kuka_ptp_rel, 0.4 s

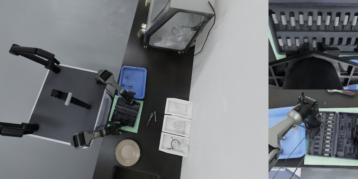R joints 29 103 -55 29 40 94, 267 -75 30, 3 35 -94, 100 5 5, 0. L joints -29 114 -79 -1 60 -114, 331 110 38, 1 0 -100, -100 8 -1, 17. Camera 400 -88 1337, -4 25 -97, 98 20 1

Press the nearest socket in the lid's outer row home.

R: PTP_REL {A1 0.01, A2 -0.03, A3 0.05, A4 0.01, A5 -0.02, A6 0.00}
L: PTP_REL {A1 -1.45, A2 -4.69, A3 6.74, A4 4.15, A5 -10.62, A6 6.64}
L: GRIP(16.9)
